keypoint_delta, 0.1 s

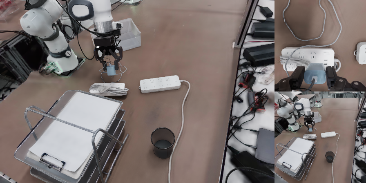R -204 599 709, -3 96 -29, 100 2 -5, 42. Camera 732, -8 74 66, 99 11 0

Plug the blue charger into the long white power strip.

R550494474533502507453502511
